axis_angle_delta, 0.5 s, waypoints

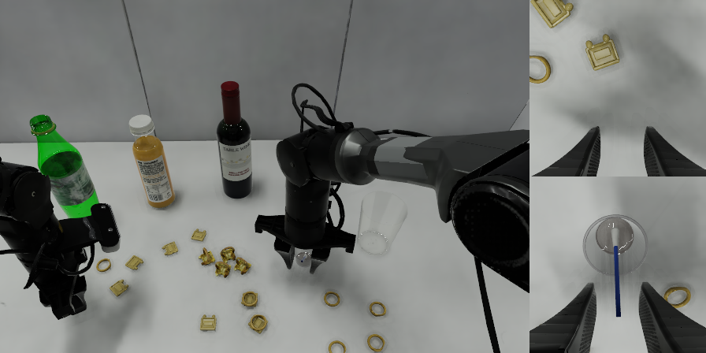R 340 -85 44, -2 -1 -100, -28 -96 2, 29. L 274 250 49, -2 1 -100, -87 -49 1, 30. Camera -8 -31 561, 72 1 -69, 1 -100 0

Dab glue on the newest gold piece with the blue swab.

right position: 0.0 0.0 0.0; gripper: 0.0
left position: 0.1 0.0 0.0; rotation: -0.18 -0.98 -0.01 0.2; gripper: 3.0
